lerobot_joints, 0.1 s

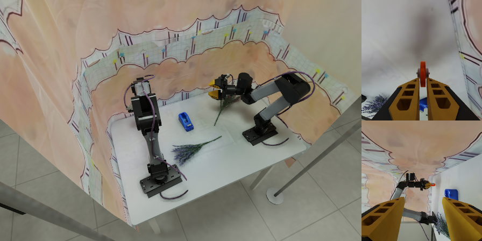R joints 12 72 14 54 -44 82, 281 -133 180, 56 83 -5, 4 -9 -100, 65. L joints -13 105 80 -63 0 -71, 334 236 84, 3 0 -100, 86 -52 3, 8. Camera -385 393 983, 54 -27 -80, -45 -89 0
{"right_j1.pos": 12.4, "right_j2.pos": 71.9, "right_j3.pos": 14.2, "right_j4.pos": 53.6, "right_j5.pos": -43.8, "right_j6.pos": 82.5, "right_grip.pos": 70, "left_j1.pos": -12.7, "left_j2.pos": 104.6, "left_j3.pos": 79.6, "left_j4.pos": -63.0, "left_j5.pos": -0.2, "left_j6.pos": -71.5, "left_grip.pos": 9}

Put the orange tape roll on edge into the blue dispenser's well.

{"right_j1.pos": 12.4, "right_j2.pos": 71.9, "right_j3.pos": 14.2, "right_j4.pos": 53.6, "right_j5.pos": -43.8, "right_j6.pos": 82.5, "right_grip.pos": 71, "left_j1.pos": -19.5, "left_j2.pos": 102.2, "left_j3.pos": 80.5, "left_j4.pos": -63.8, "left_j5.pos": -0.4, "left_j6.pos": -65.6, "left_grip.pos": 0}
